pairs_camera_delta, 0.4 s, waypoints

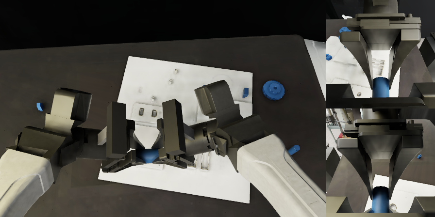R -13 104 624, -87 26 42, -7 -90 42, 29. L -52 103 622, 85 16 49, 7 91 -42, 28. Camera 735, 1 -42 -91

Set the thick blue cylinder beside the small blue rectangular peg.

R: position x=+0 y=+0 z=+0 grip=+23 | L: position x=+0 y=+1 z=-1 grip=-6
